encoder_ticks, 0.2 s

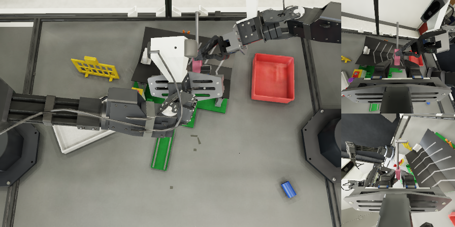R joints -41 -5 35 79 41 -39, 171 -70 210, -10 89 -45, 48 -35 -80, 16. L joints -3 22 -9 57 66 -112, 140 -58 208, 75 -31 -58, -15 -94 32, 39. Camera -146 -1 780, 30 0 -95, -1 -100 0
1584,1989,2444,2948,2518,1603,16,2015,2302,1941,2697,2801,775,39

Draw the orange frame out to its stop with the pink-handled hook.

1584,1989,2444,2948,2518,1603,0,2016,2309,1941,2695,2799,782,35
